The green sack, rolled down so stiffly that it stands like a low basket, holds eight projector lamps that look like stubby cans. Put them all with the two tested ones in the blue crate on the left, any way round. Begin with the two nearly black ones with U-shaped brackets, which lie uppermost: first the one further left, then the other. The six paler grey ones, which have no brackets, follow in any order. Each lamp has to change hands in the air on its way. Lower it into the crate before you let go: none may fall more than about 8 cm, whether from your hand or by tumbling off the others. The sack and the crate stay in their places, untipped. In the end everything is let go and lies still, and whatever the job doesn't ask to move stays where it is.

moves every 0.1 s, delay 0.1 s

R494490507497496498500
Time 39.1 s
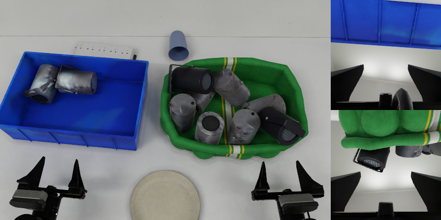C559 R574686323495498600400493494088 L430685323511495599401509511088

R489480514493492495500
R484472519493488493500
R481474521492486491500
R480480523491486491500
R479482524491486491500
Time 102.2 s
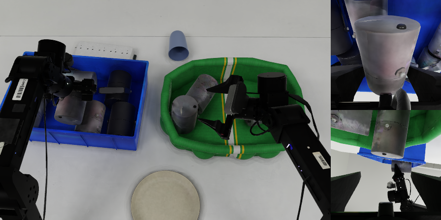C559 R524676359419548532469510406088 L429687371504594535400501507076

R502512499489496498500 L477523501498502501490
R502510497492497499500 L487515501
R501509496492497500500 L490513501
R501508497493497500500 L493513501501502499490
R501508497493497500500 L491514499
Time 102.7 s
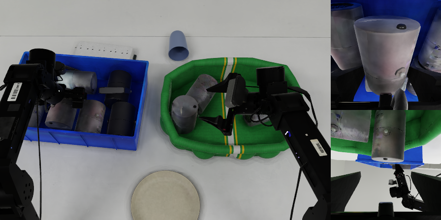C559 R524678361419552525471502404088 L421697370503595531400500508076

R501508496494498500500 L494506501
R500507496495498500500 L497504501
R501507496495498500500 L498503502
R501507496495498500500 L498504501
R501507496495498500500 L498502501
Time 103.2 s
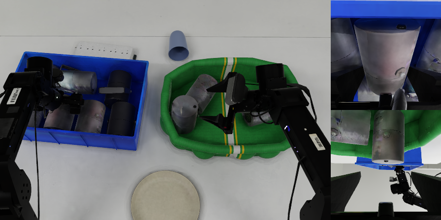C559 R525679361419554523472499404088 L419703369502595530400500508076

R500506496495498500500 L499502501
R501506496495498500500 L499501501
R501506495496498500500 L499501502
R500507495496498501500 L499500502
R500506496496499501500
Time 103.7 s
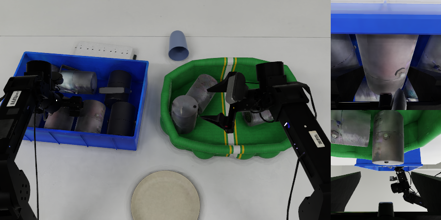C559 R525679361419555521473498404088 L418705369503595531400500508076

R500506496496499501500
R500505496497499500500
R500503497
R500502499
hold
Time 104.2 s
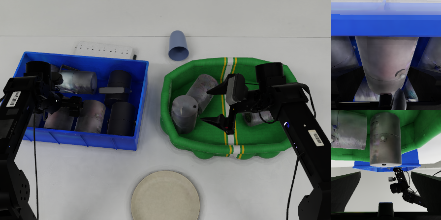C559 R525681360419555518474494403088 L418705369504595532400501509076

hold
hold
hold
R495505500 L501499500499500500514
R490512500 L501499500499500500512
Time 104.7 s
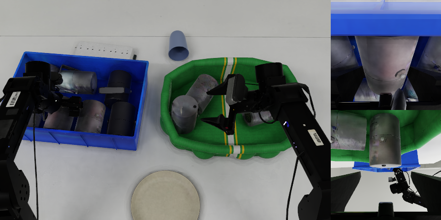C559 R525681360419555518475494403088 L418705369503595532400501509076

R481516503 L501499499499500500511
R476516507 L501503497
R476515509 L500491492
R479515509 L500478488
R483512508 L499466486
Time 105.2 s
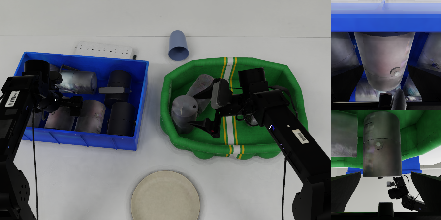C559 R515688361418555517476494403088 L418701368503595532400501509087

R485511507 L498463486
R488510506 L507471483499503497500
R490509505 L517478481500506494500
R495506504 L528485482503508491500
R498503503 L534488483506508491500
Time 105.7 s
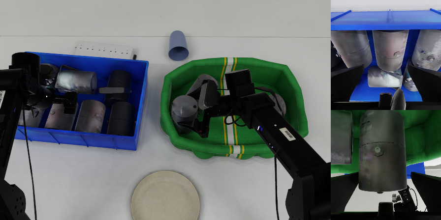C559 R509692363418555517476494403088 L422688361510594534401506514087

R500502502500502499460 L535489485508507491500
R500502502500502499460 L535487487509505492500
R500502501500501499460 L534486488510504492500
R500502501500501499460 L534486488510504493500
R506492499500501500460 L534486488511503493500
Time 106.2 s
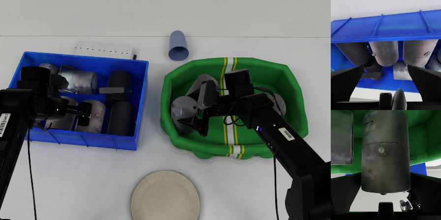C559 R509692363418555518475495403075 L438683353524586544404514525087

R514481498 L534485487511503493500
R518471494494502501490 L534484487511503493500
R516461491491503504490 L533484488512503493500
R510458487487504507490 L532485488512502494500
R504459482483504509490 L531484489513502495500
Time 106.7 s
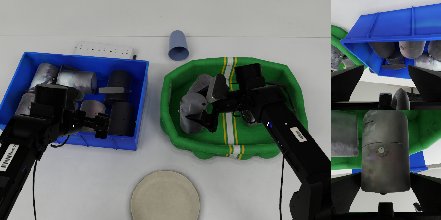C559 R516683361420557517469483407075 L454677346535575556408518534087

R499461482481505509490 L531483489513501495500
R497461482480506509490 L530483489513501495500
R491461484480506510490 L530483489513501494500
R487461485481506510490 L530482489513501495500
R481462488481507510490 L531482488514501495500
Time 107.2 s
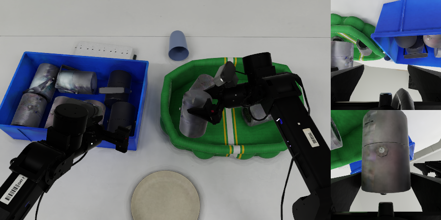C559 R515669355416554510460453421075 L469671340544560567411517543087

R479463490481507510490 L530482488514501495500
R476463490485506510490 L529482488514501495500
R474465489487505509490 L530481489514500495500
R482474492493502506490 L528482490512500495500
R493483497499501504490 L523485492509499496500
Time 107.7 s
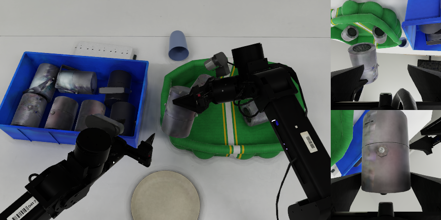C559 R505656350413548507459433438075 L485665333550543575414512550087

R499492500 L517488494507499497500
R500494501 L510493497504498498500
R499492500503499503490 L508494498503498499500
R499491499503499503490 L508495498
R499492498502499503490 L509493498
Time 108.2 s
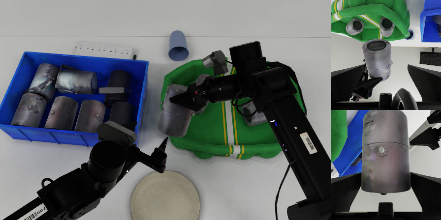C559 R505656351412548508458433439075 L491662330551538577415510551087

R500494498 L508493498502499498500
R500497499 L506494498
L506494499
L506494499
L506495499
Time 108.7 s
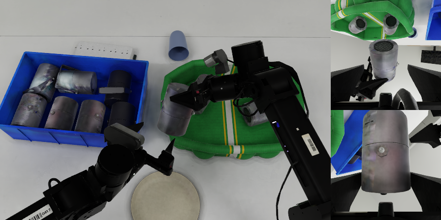C559 R505654351411546508460433438075 L495660329552536577415510552087

L503497500
hold
L500498501
L500498501
hold
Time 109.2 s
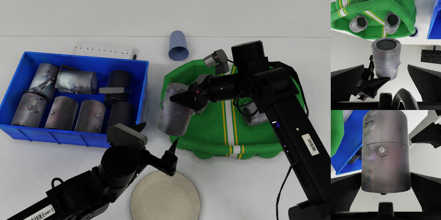C559 R505654351411546508460433438075 L495660328551536578415510551087

hold
hold
L505505508501499499500
L511511516501498498500
L515513524
L516511526
